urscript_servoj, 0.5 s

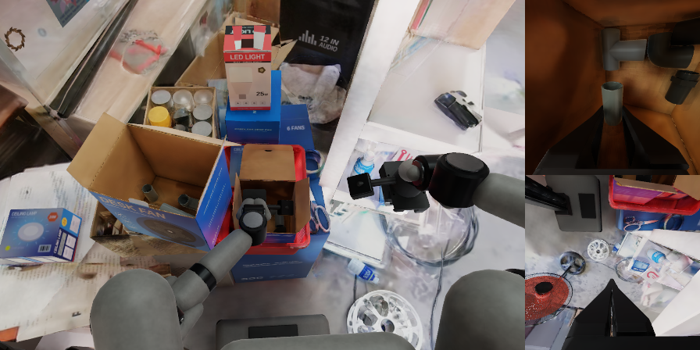R joints -49 87 -61 -143 -5 44 -63, 319 -238 375, 1 0 -100, 100 0 1, 0. L joints -2 17 -44 -91 -70 39 -55, 441 52 87, 32 0 -95, -94 6 -32, 27. Camera 44 49 1023, 48 -3 -87, -5 -100 0
servoj([-0.8542, 1.5246, -1.0727, -2.4993, -0.0943, 0.7766, -1.1056]) # right
rq_move(255) # right
servoj([-0.0399, 0.3012, -0.7703, -1.5834, -1.2186, 0.6726, -0.9582]) # left
rq_move(179) # left

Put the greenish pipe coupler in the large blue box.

servoj([-0.1059, 0.4604, -0.8553, -1.9091, -1.2589, 0.8392, -1.1234]) # left
rq_move(192) # left
